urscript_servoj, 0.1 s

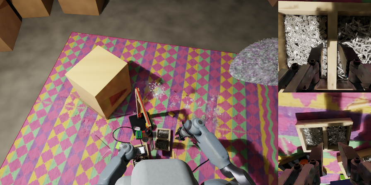R joints -54 50 4 100 147 34 78, 373 -203 172, 5 25 -97, -99 16 -1, 26. L joints 68 -69 5 -93 45 37 59, 267 55 37, 5 -26 -97, -98 -18 0, 23. Camera 42 43 1476, 48 0 -88, -3 -100 -2
servoj([-0.9345, 0.8700, 0.0635, 1.7500, 2.5737, 0.5919, 1.3576]) # right
rq_move(189) # right
servoj([1.1803, -1.2051, 0.0790, -1.6238, 0.7808, 0.6441, 1.0374]) # left
rq_move(196) # left

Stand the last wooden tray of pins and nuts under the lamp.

rq_move(186) # right
servoj([1.1801, -1.2034, 0.0815, -1.6232, 0.7833, 0.6418, 1.0411]) # left
rq_move(187) # left
